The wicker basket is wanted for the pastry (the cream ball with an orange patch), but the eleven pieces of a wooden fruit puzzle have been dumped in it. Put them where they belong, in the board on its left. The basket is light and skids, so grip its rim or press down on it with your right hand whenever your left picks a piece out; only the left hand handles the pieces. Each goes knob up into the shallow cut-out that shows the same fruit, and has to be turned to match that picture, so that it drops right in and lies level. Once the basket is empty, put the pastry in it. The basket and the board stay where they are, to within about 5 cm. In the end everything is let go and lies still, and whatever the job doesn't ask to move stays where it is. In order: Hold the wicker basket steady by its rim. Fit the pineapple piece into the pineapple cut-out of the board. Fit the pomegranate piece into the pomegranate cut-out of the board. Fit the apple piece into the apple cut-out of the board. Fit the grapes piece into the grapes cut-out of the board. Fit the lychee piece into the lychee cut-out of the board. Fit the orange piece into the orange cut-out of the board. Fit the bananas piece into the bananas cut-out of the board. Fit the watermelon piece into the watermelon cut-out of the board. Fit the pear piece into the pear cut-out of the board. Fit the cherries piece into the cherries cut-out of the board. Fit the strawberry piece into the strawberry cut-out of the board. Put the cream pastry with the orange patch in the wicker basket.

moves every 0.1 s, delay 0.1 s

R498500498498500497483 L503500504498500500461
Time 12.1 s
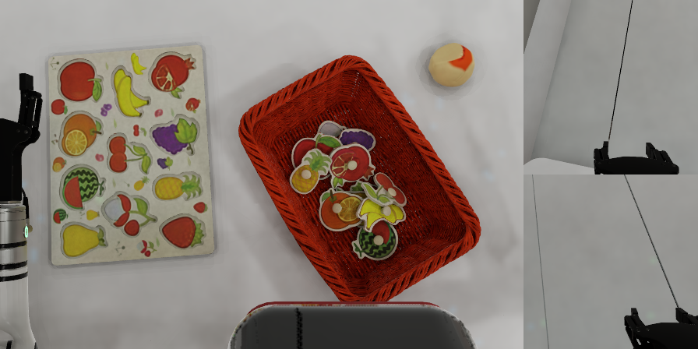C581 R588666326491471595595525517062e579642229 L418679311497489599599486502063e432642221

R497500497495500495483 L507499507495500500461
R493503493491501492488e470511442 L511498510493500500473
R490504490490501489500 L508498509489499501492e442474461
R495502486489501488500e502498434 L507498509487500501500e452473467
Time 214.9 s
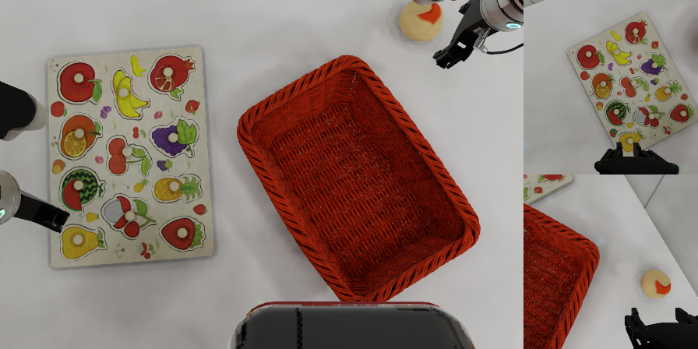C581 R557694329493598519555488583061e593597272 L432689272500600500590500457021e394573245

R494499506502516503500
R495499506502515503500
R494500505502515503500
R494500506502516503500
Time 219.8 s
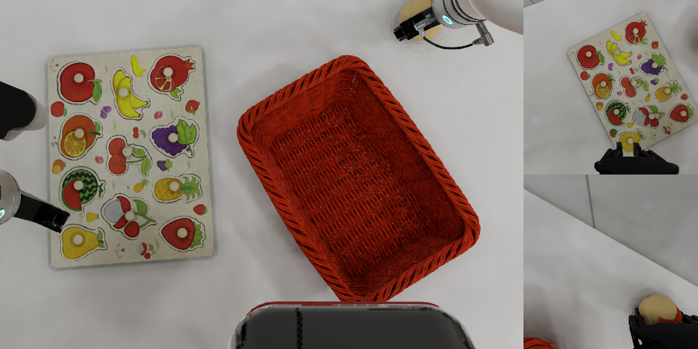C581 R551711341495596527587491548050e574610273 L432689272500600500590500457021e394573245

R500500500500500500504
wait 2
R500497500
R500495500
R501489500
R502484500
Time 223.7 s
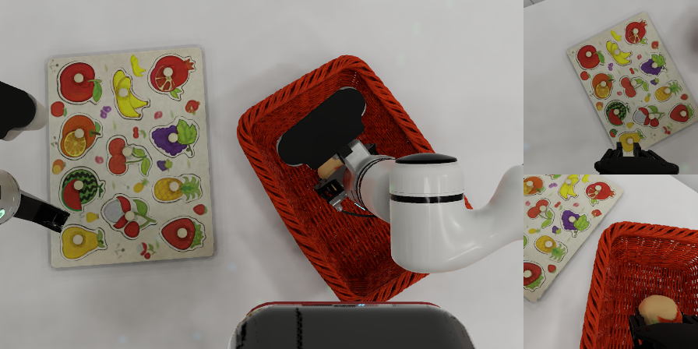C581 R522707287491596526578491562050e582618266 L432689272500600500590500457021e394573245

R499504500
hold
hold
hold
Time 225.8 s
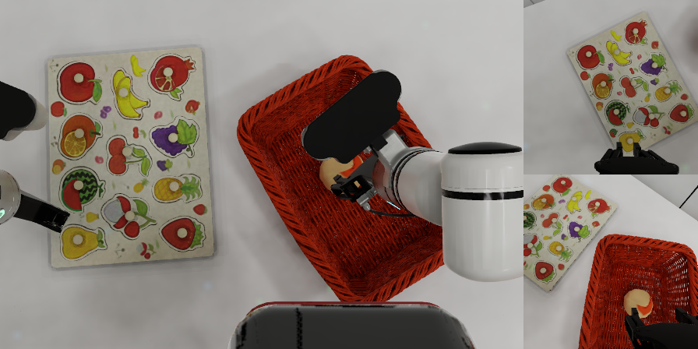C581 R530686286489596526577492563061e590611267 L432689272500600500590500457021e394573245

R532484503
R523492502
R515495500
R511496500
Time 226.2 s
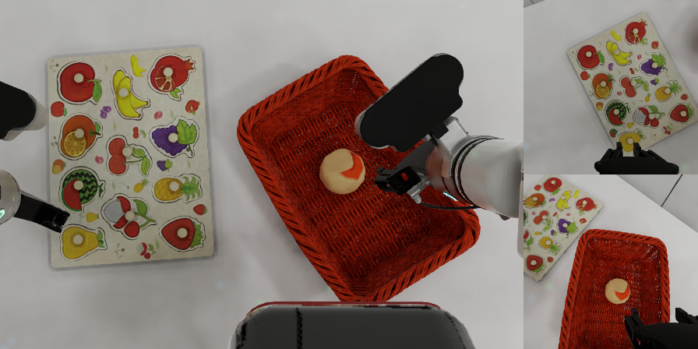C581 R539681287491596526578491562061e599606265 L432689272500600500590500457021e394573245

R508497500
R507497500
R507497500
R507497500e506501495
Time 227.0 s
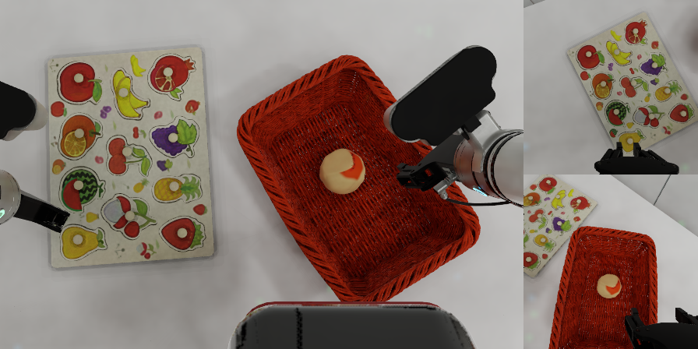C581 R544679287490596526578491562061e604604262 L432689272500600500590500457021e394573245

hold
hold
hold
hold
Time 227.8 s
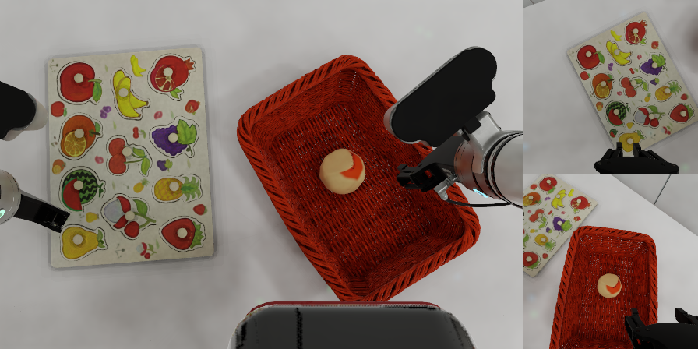C581 R544679287491596526578491562061e604604262 L432689272500600500590500457021e394573245

hold
hold
hold
hold
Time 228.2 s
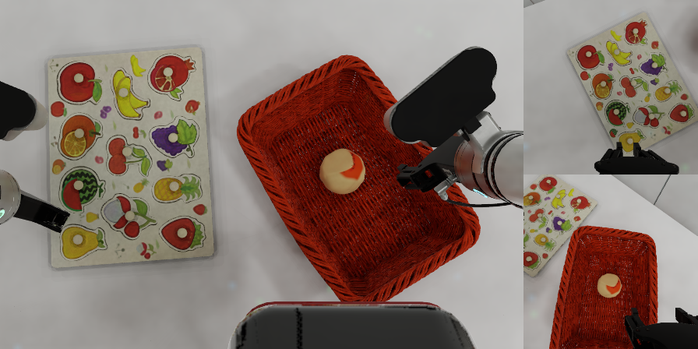C581 R544679287491596526578491562061e604604262 L432689272500600500590500457021e394573245

done
